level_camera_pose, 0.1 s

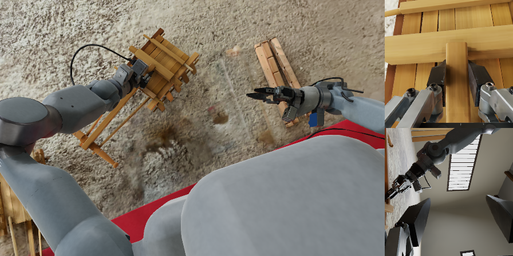R 188 864 278, -98 -19 4, 18 -98 -9, 66. L -165 1068 436, 37 72 58, 78 10 -62, 22. Camera 1191, 0 98 19, 100 0 0
R547716319402481504518402491066 L459767359537572558578510438022

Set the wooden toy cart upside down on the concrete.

L458768360537572559578511438000
